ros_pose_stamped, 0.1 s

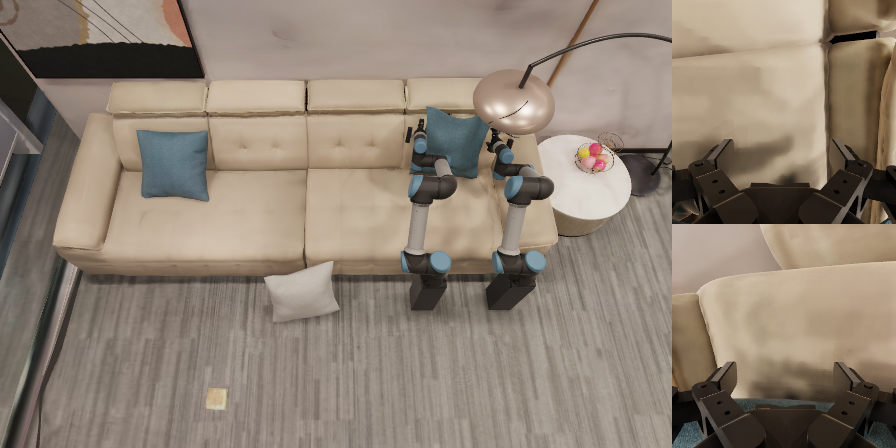R 832 -142 636, 88 7 -47, -48 10 -87, 85. L 873 291 665, 86 -13 -50, 49 -12 87, 85. Camera -959 813 2968, 46 0 -89, -1 -100 0
right_pose: {position: {x: 0.8323, y: -0.1423, z: 0.6356}, orientation: {x: -0.588, y: 0.626, z: -0.322, w: 0.399}}
right_gripper: {position: 0.0850}
left_pose: {position: {x: 0.8734, y: 0.2907, z: 0.6655}, orientation: {x: 0.668, y: 0.550, z: 0.337, w: 0.371}}
left_gripper: {position: 0.0850}

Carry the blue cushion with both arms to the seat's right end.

right_pose: {position: {x: 0.8102, y: -0.1626, z: 0.6441}, orientation: {x: -0.590, y: 0.622, z: -0.321, w: 0.401}}
left_pose: {position: {x: 0.8508, y: 0.3240, z: 0.6800}, orientation: {x: 0.669, y: 0.547, z: 0.336, w: 0.373}}
